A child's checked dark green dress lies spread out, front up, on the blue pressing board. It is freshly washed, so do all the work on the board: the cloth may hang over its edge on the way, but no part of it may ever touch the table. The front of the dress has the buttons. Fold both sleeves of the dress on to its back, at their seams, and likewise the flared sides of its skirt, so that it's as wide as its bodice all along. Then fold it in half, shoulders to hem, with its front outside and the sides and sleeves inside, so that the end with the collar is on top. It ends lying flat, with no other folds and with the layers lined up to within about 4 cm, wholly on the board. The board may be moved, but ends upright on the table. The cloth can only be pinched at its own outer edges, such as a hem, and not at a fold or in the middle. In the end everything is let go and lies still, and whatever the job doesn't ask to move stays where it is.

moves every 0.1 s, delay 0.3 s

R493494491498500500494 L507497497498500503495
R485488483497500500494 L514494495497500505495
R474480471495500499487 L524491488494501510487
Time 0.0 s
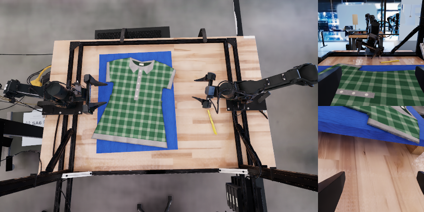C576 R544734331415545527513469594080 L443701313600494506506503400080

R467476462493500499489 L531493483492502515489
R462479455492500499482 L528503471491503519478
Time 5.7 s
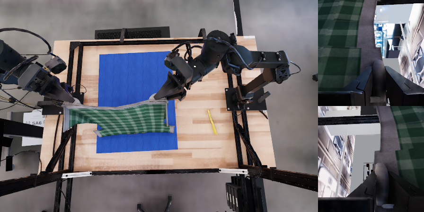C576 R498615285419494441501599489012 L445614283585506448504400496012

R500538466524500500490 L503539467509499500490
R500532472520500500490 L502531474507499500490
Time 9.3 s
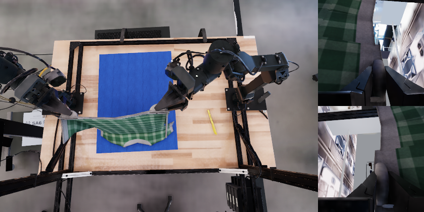C576 R498616276420497441502600492012 L445615273585502447504400503012

hold
hold
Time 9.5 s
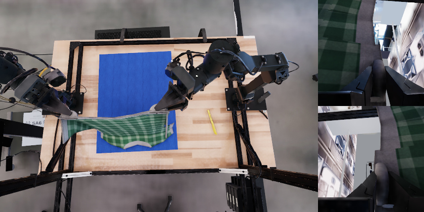C576 R498616276420497441502600492012 L445615273585502447504400503012

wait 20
R500509510506500501490 L499511510506500500490
R500519520511500501490 L499520520511500500490
R498535534520500500490 L499534533519500500490
R498544541525500500490 L499543541525500501490
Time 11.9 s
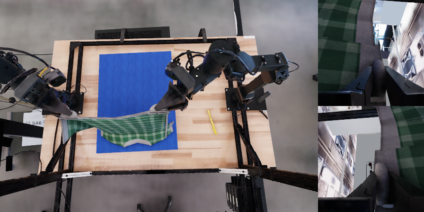C576 R498616277420497441502600493012 L446615274585502448504400502012

R498550546528500501490 L498549547528500501490
R499550547527499501490 L497549547527501501490
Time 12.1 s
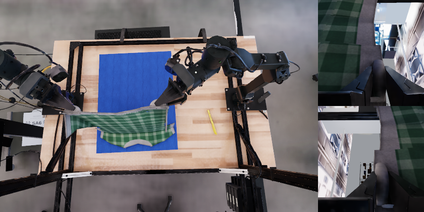C576 R498621282420503441501600503012 L445620279585508448504400493012

R499550547525499500490 L498549547525501501490
R499550548523500500490 L498549547523501500490
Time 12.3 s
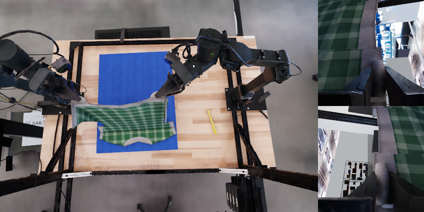C576 R498630290419513442501598521012 L445629288585518450505403475012

R499549547521500501490 L499550547521500500490
R499550547519500500490 L499549548519500501490
